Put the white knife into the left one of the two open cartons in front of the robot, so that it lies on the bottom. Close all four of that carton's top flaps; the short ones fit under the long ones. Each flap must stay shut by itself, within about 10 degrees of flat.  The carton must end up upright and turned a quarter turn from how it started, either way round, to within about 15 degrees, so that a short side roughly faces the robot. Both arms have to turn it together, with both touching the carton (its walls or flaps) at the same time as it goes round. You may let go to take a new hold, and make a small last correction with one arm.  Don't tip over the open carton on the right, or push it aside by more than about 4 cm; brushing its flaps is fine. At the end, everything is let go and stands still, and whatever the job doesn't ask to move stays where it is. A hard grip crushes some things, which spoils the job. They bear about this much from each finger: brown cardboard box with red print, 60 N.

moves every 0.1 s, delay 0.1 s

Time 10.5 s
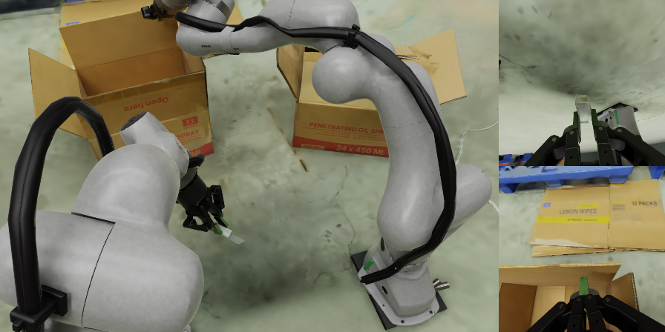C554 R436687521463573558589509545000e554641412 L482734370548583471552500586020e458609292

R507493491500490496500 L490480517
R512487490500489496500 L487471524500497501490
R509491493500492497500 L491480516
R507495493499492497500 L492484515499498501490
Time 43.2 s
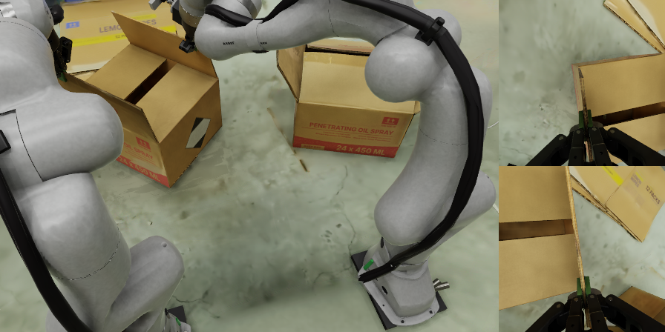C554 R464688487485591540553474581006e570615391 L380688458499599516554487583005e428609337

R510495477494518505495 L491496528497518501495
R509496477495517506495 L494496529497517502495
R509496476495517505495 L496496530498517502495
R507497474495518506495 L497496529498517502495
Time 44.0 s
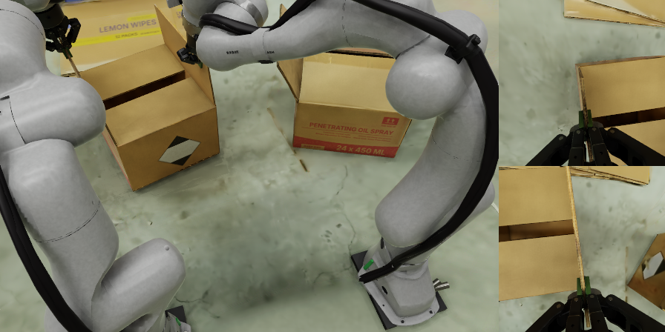C554 R469687469488594533586494550006e574609378 L378688479501599511586494550005e415622358

R503498483498511504495 L503496518499511501495
R502497489499506502495 L500498511499506501495
R500499493500505502495 L499498507500504501495
R500502493500506502495 L501499506500505501495
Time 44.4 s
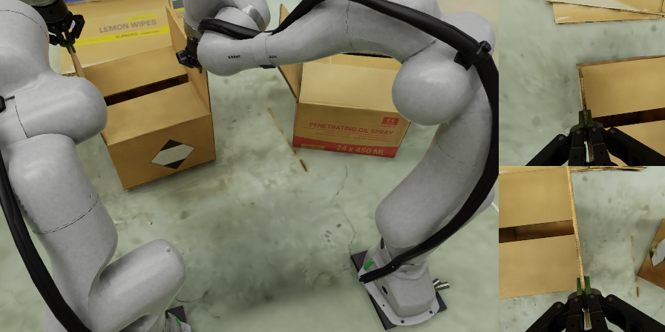C554 R469687464487594532592499539006e575608375 L379688485500600510592496540005e414627363

R501502492500505502495 L501501507500505500495
R502500493500504502495 L501501507499504500495
R502499495500503502495 L501499505499503500495
R501502497 L501501503
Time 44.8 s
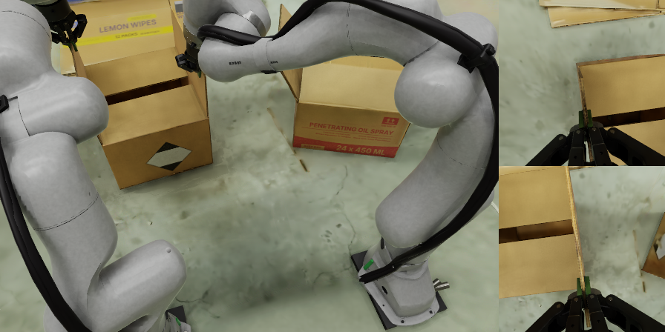C554 R469689461487594532594502533006e575608374 L380689487500600509594497534005e413629365

R501504499 L500504500
R501505500 L499505500
R502505501 L500503500
R502504502
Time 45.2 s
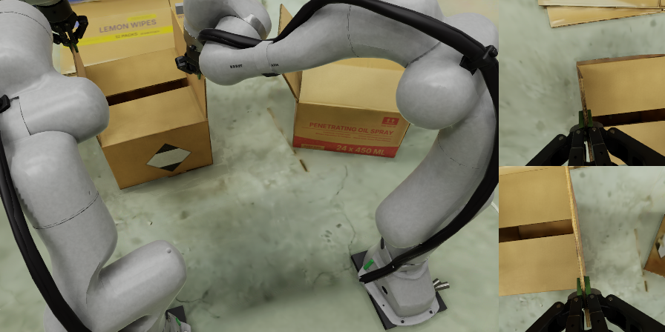C554 R469689460486594532594503533006e575608373 L380690487500600509594497533005e413630366

R502504502
R502503502
R502503502
R502503502
R502503502
R502503502
R502504502500501500525 L501501501501500500525
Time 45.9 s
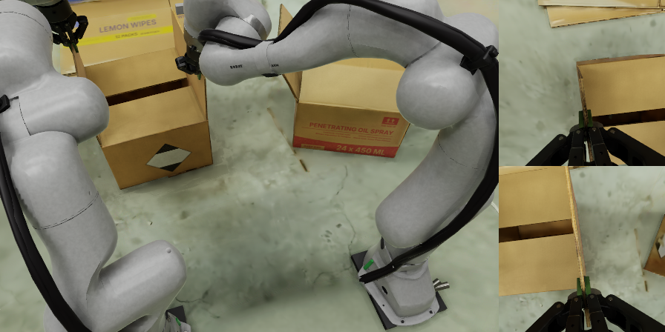C554 R469689460486594532594503533006e575608373 L380690487500600509594497533006e413630366

R502505502500501500525 L501502501501500500525
R502498503500501500522 L500496500500500500522
R500487502500500500513 L498486497499500500514
R503471501500500500496 L497470498
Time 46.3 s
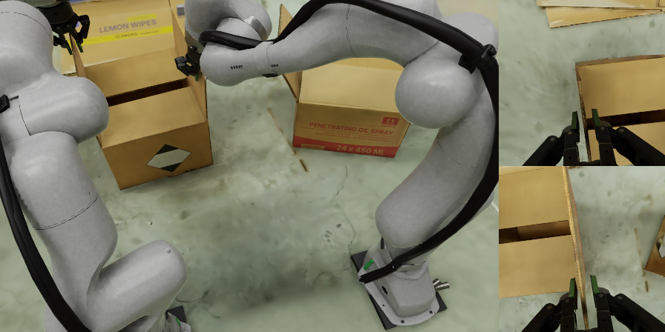C554 R469690461486594532595503532027e575608373 L380690487500600509594497533027e413630366

R505462501500500500493 L497462498500500500495
R517481505500500499473 L485479494500500500471
R527508508499500499479 L472502490500500500473
R520518507500500500481 L478513494500500500480
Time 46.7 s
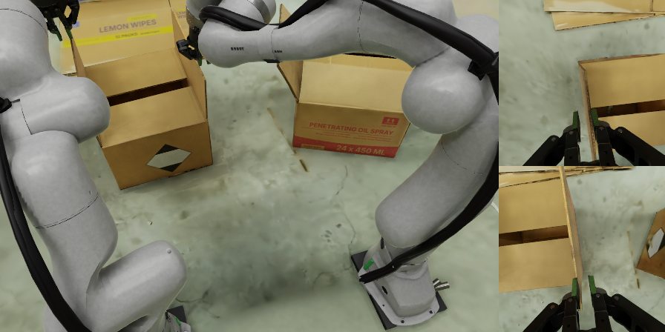C554 R473680462487594532595502533014e577607370 L376679485500600509594497533017e413630367

R501518503501500501491 L497518499500500500488
R489523498 L511524500
R491525502 L506526499
R482514508499500501500 L512515496
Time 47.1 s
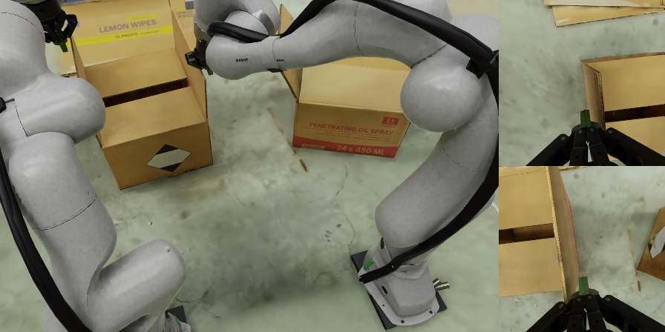C554 R474690463487594532594502533000e577607371 L374689485501600509594497533001e412629365

R500500500500500500500 L500500500
L500500500
L492502501
hold
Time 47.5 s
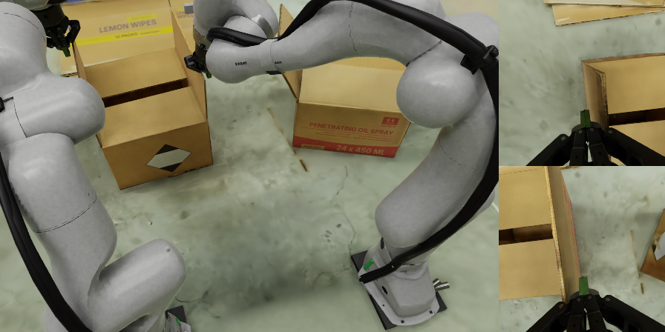C554 R473692464487594531594502533000e576608373 L375691484500600509594497533001e412628364

L502497501
L500498499
hold
hold
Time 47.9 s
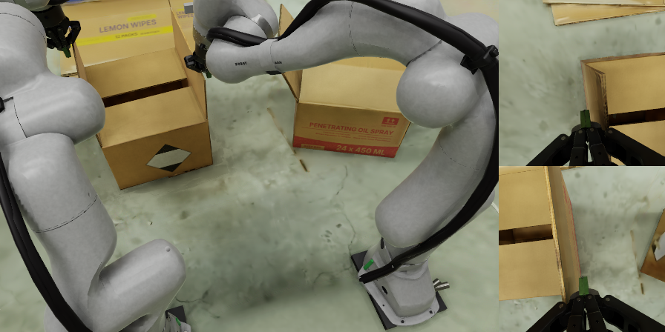C554 R473692464487594532594502533000e576608373 L375691484500600509594497533001e412628364

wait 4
R500493500500500500514 L500494500500500499514
R500487500 L500488500500500499508
R491489501496499501496 L509489497501500497496
R480497502493499503488 L518496495502500495488
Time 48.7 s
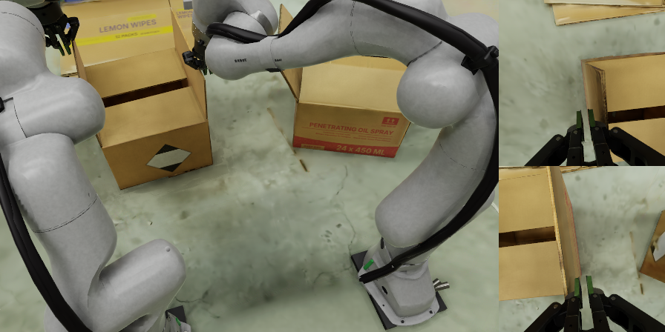C554 R473689464486594532594503533013e576608374 L375688484501600509594496534011e412627363

R470505503490498505486 L527504495504500492490
R468507502489498506494 L529505497505500491500
R468509494487498506500 L531512503505500490500
R469512490486498506500 L530516509505500490500
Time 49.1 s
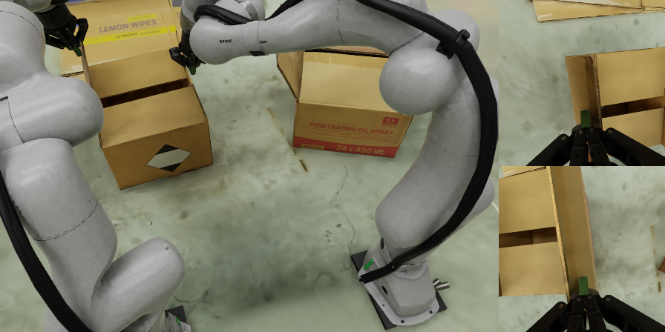C554 R461691465478596518593515533000e571611383 L386689482512598514593484533000e414623359

R477512491489498505500 L521513509504500492500
R481515493493498504500 L517515508503500495500
R481520491494499503500 L519519508503500496500
R478524490494499503500 L522524509503500496500
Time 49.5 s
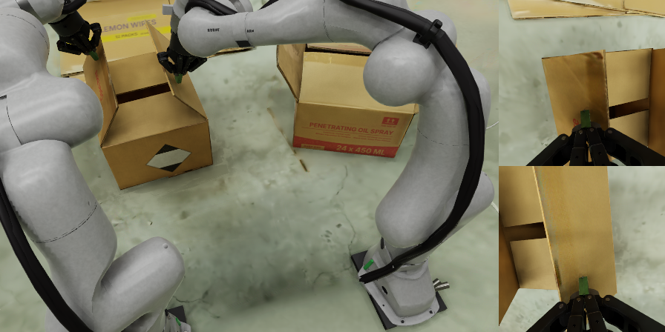C554 R452697462472596504591525532000e567616390 L395696485521596518591474533000e414622358

R483526495497499502500 L515526507
R489522497 L510522505
R492520496 L508520505
R495517498 L506517504
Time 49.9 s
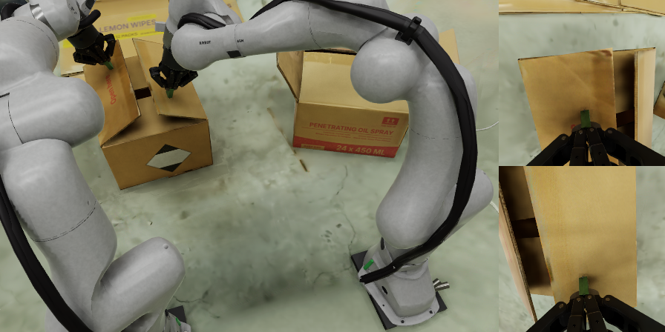C554 R445707459470595500590529532000e563620395 L401706487524595520590471532000e414623359

R498514500 L502514503
R499511500 L501513503
R499508499 L501509503
R498506499 L501506502
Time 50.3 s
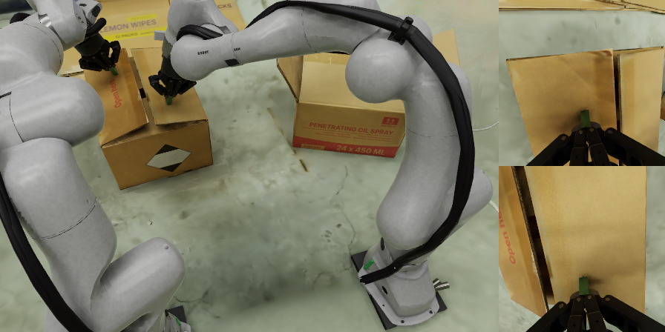C554 R444713459470595500590529532000e562622397 L403711488524595520590470532000e414624360

R499506500 L501506502
R499506500 L502506502
R499506500 L502507503
R498506499 L501506503
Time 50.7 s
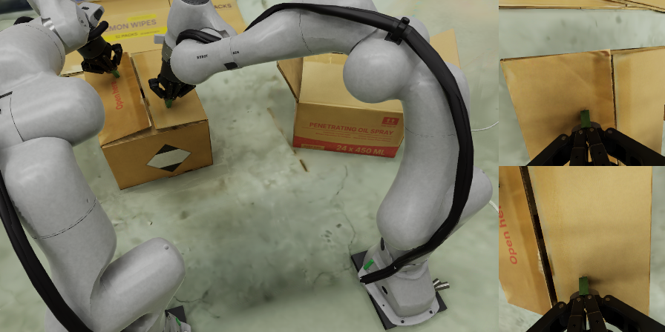C554 R443715459470595500590529532000e561623397 L403714488524595520590470532000e414625360

R498506499 L501506502
R499503500 L500504502
L500501502
hold
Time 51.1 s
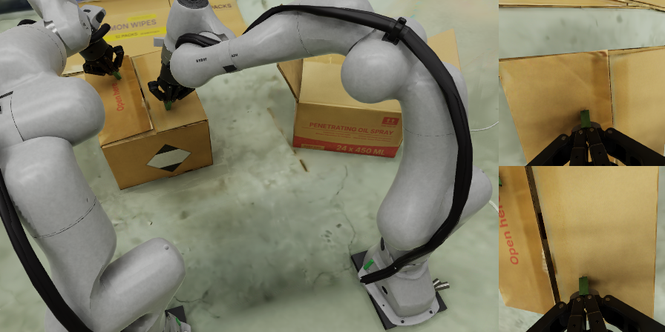C554 R442717459469595500590529532000e560623398 L404715488524595520590470532000e414625361

hold
hold
hold
hold
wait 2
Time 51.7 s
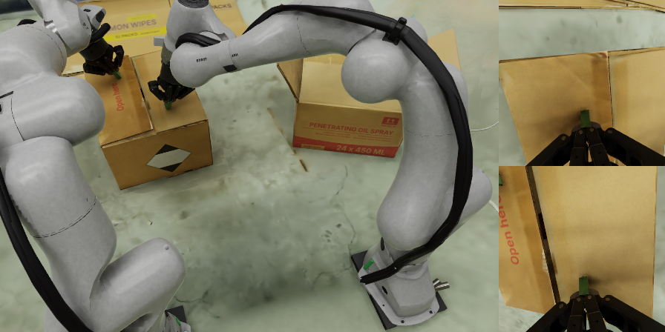C554 R443717459470595501590529532000e561623397 L404715489524595520590470532000e414625361

hold
R501482500 L500481499
R501463500 L499462499
R509452496499500500518 L496451490499501500519
R515457493499500500518 L492457483499501499519
R522466492499500500540 L487465478500500499540
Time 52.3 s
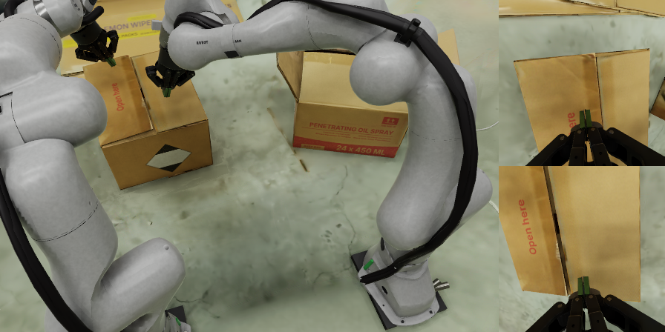C554 R445702458470595501590529532008e564619393 L402701487523595520590471532007e416622358

R525466491500500500532 L486465476500500499533
R527465489500499500540 L488465473500501499540
R526466490500499500540 L487466473500501499540
R515482494499500500531 L492481484500500500533
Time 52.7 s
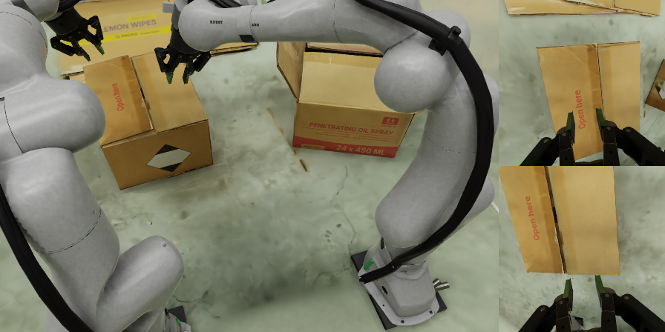C554 R455687454470595501590528532043e571612384 L396686478524595520590471532041e418617351

R504496498499500500523 L499495494500500500524
R497505500499500501514 L505504502500500499516
R497502501500500501505 L501503501500500499507
hold
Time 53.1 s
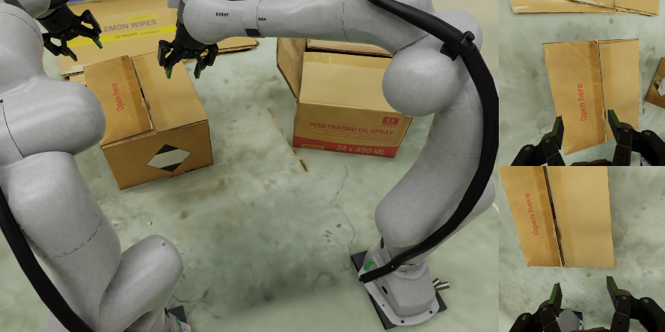C554 R457684453470595500590529532071e573610380 L395683475524595520590471532070e418615348

hold
hold
hold
hold
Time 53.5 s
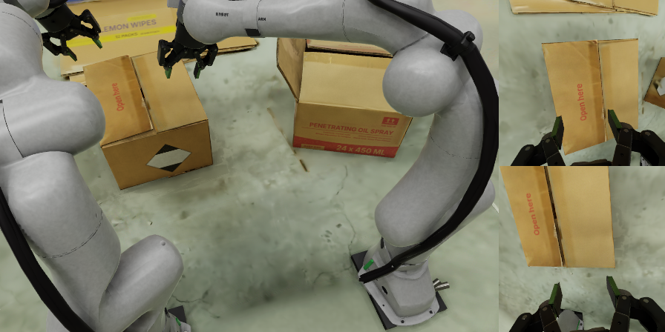C554 R457684453469595500590529532071e573610380 L395683475524595520590470532070e418615348

hold
hold
hold
hold
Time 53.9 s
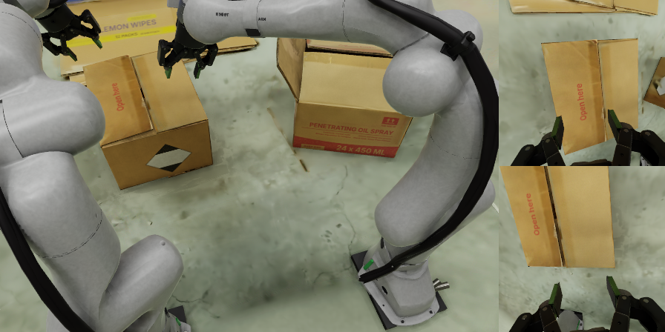C554 R457684453469595500590529532071e573610380 L395683475525595520590470532070e418615348

hold
hold
hold
hold
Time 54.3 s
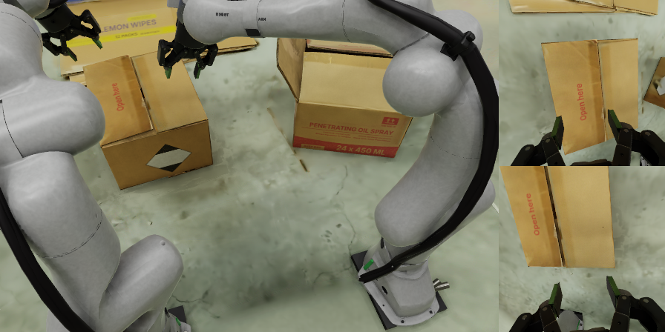C554 R457684453469595500590529532071e573610380 L395683475525595520590470532070e418615348

hold
hold
hold
hold
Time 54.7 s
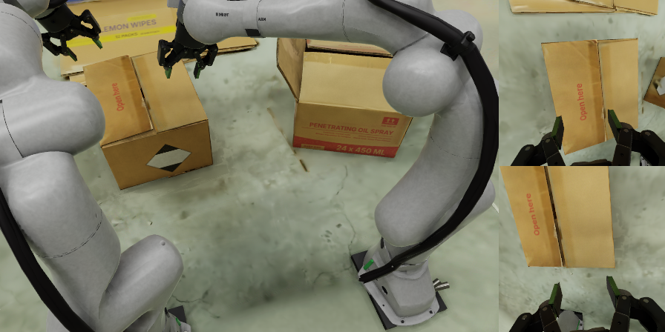C554 R457684453469595500590529532071e573610380 L395683475525595520590470532070e418615348

done
